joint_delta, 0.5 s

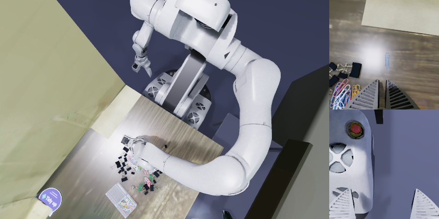R joints -114 -7 12 -117 3 -49 11, -17 -331 -233, 9 0 -100, 1 -100 0, 119. L joints -52 23 128 -104 -85 36 -7, 439 -35 41, 4 -31 -95, -99 -13 -1, 12. Base. Camera 343 105 1047, -15 -10 -98, -55 83 0

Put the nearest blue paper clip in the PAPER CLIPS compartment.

L524424465555458522523500 B500500500
